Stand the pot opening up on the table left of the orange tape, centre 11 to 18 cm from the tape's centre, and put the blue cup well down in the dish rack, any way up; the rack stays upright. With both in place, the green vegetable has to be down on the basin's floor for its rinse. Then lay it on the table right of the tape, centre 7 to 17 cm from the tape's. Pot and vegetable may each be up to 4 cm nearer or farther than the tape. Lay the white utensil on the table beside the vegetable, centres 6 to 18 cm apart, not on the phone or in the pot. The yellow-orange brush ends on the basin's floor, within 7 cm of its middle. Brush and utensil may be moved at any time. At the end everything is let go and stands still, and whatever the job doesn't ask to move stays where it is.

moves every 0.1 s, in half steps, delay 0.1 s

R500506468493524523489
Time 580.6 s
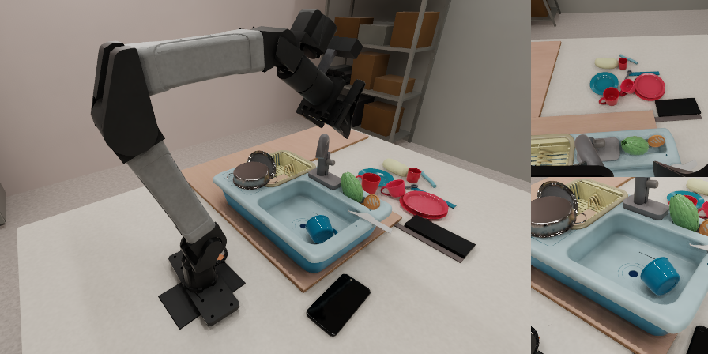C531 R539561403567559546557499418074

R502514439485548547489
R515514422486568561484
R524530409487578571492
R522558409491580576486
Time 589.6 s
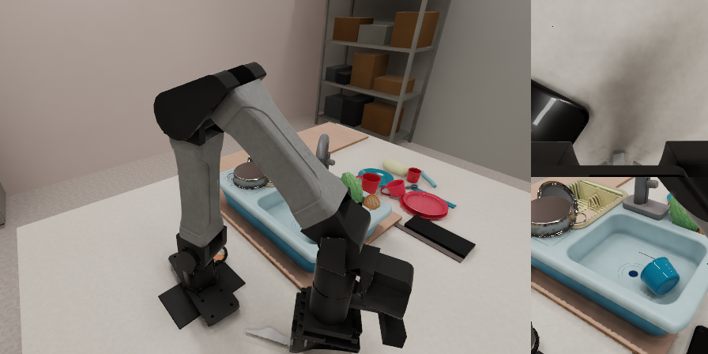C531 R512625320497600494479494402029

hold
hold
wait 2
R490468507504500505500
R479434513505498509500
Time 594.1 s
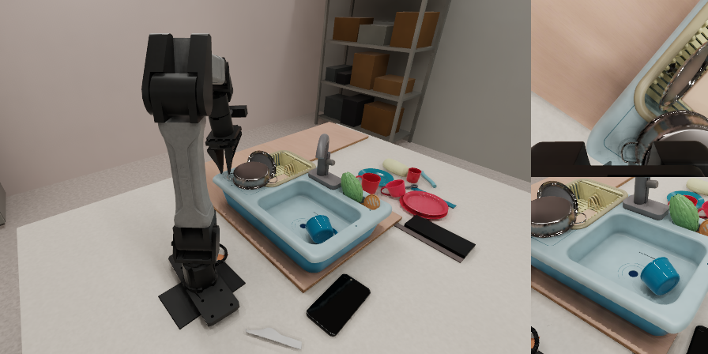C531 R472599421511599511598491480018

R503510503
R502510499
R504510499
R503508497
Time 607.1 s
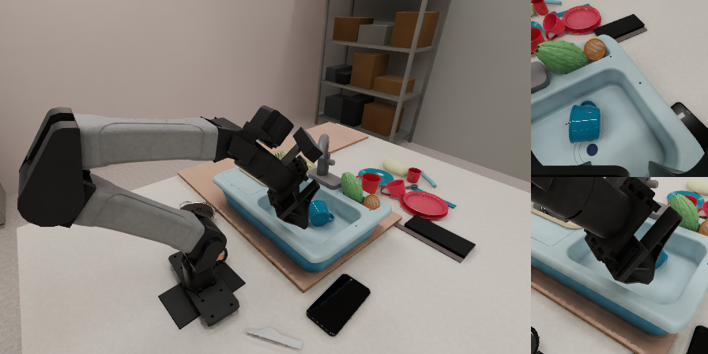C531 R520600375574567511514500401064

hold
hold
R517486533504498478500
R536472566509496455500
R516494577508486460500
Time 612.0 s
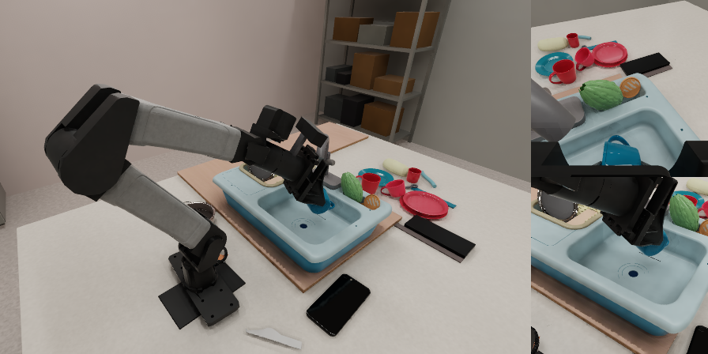C531 R531598391583552520524499403039

R428454586490518516490
R434468622496514514490
R442486640501510510490
R454516634502508506490
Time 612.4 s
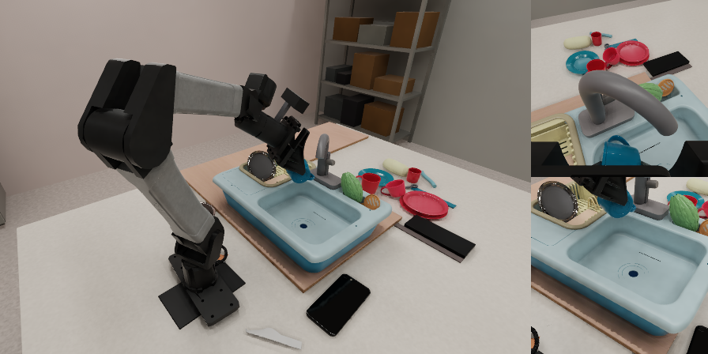C531 R521588411580557520525500403039

R463530627503504503490
R479548586
R492562553504504499490
R497568516501504497490
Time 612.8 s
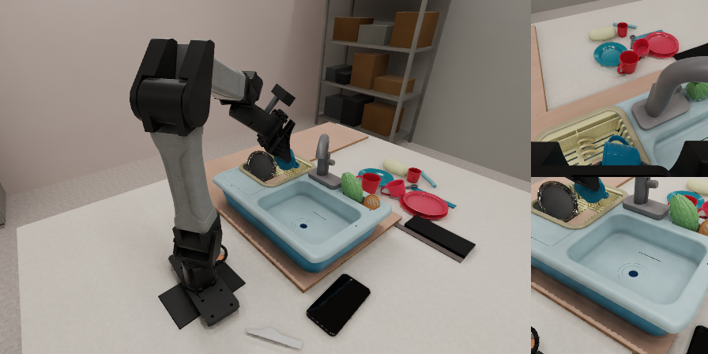C531 R515592430577560521526500403039

R496572499497502499490
R496558493
R497538499
R499522504
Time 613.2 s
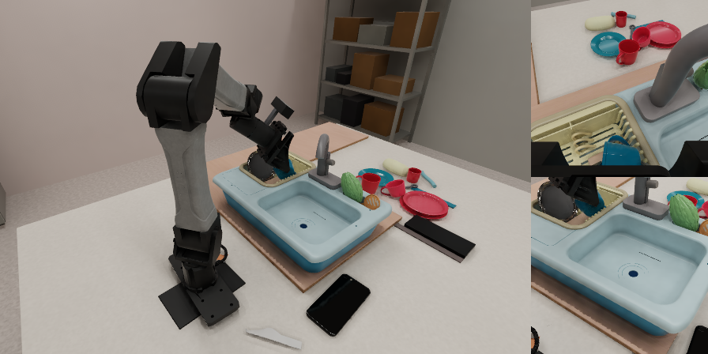C531 R514600430577561519525498403039

R500518506
R499518503
R498520501
R497518499497502499515
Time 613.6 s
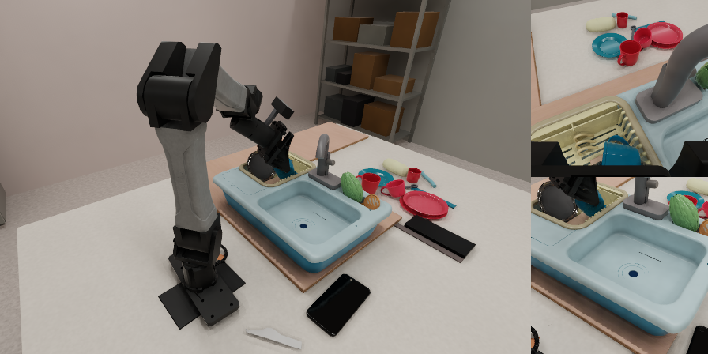C531 R515600431577560520525500403039

R497514499497500499515
R498506501499500498513
hold
hold
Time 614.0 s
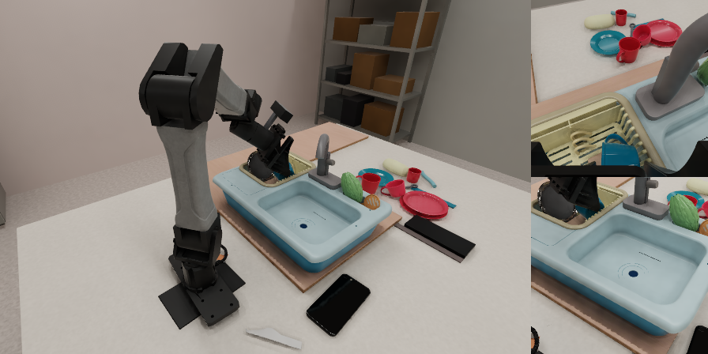C531 R514602430578560519524499403053

hold
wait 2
R472488479495504504500
R448476462491506505500
R435458439494510514500
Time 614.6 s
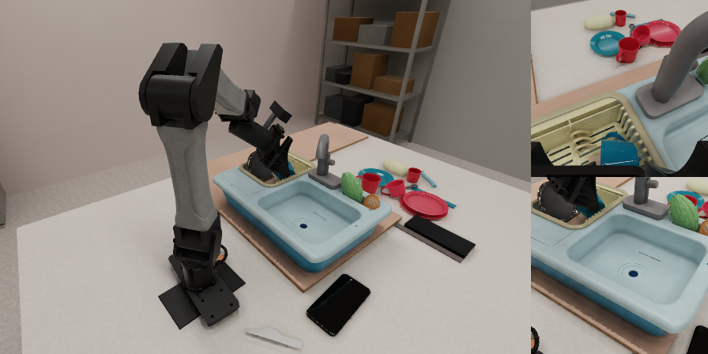C531 R511603429578561517524497403053

R437432428505516522500
R481420401522528535500
R510428379532534549500
R535440359536538556500
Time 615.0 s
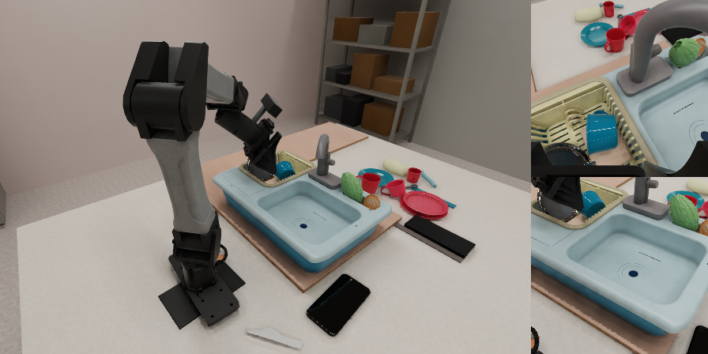C531 R506594420573566515516505401053

R535454353539534557500
R526468362540526554500
R523472373542520552500
R533474391543524549500
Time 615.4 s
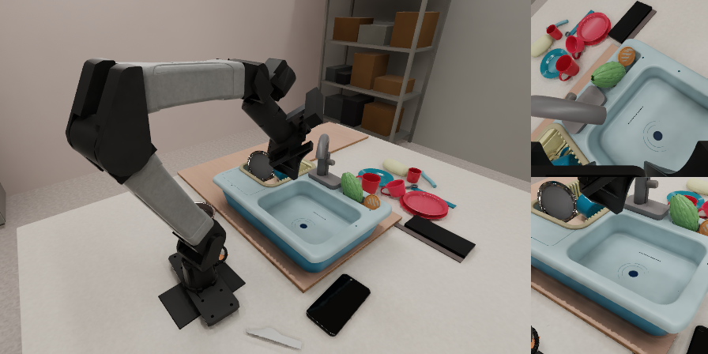C531 R519583394563577512482530406053

R545470410545528549500
R562472457540532552505
R574484495535536556505
R571506559522530564505
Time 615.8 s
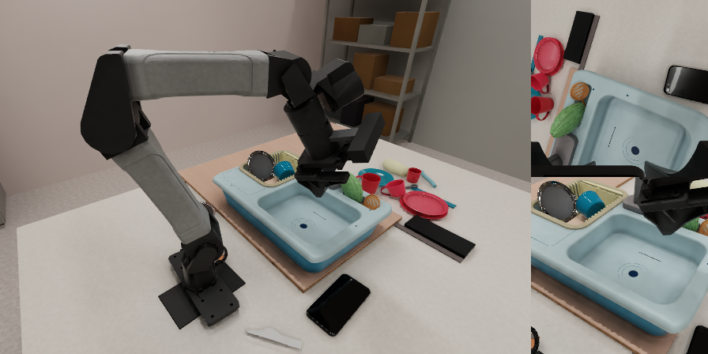C531 R532581376546588511450536422056

R564520597514532571500
R556520610510526566500
R546516613510522560500
R534506581511518543500
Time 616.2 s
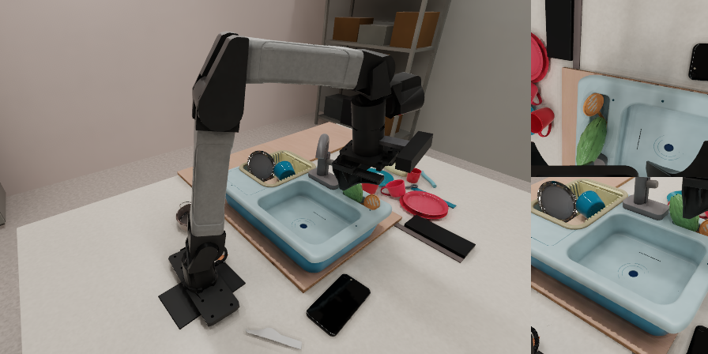C531 R549587391518598511431521430058

R529498560509514529500
R506490532507508517500
R493484517506504511500
R483484507505502509500
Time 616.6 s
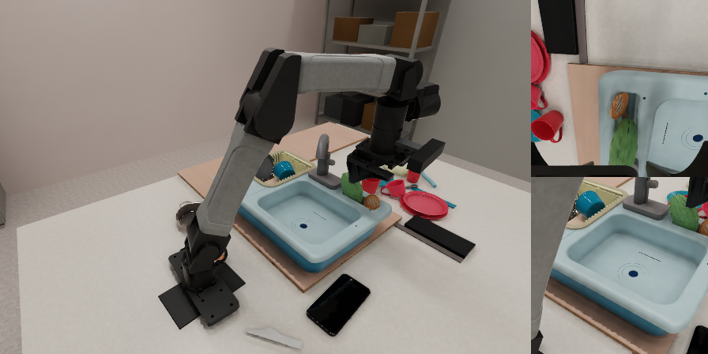C531 R555589400506599513425513435058

R487484506506502506500
R492484507506500505500
R494486508508500504500
R495488506505500503500
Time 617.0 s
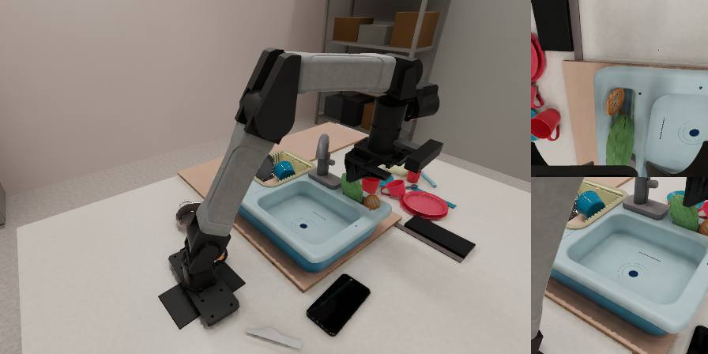C531 R554588400505599513425512436058

R497494503
hold
hold
hold
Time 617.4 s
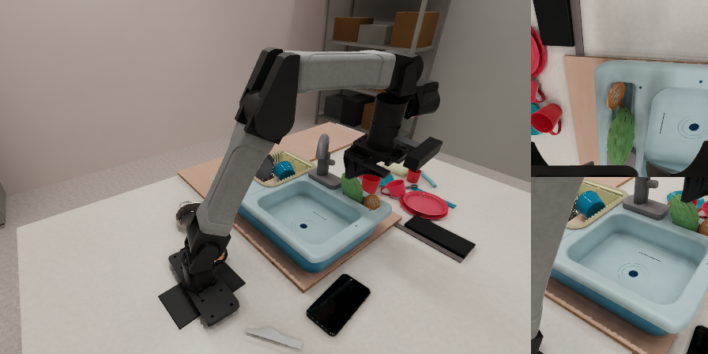C531 R553587401504599515425512436058

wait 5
R513520507503514495500
R521538514503526491500
R517558514504524492500
R510556512501514491500
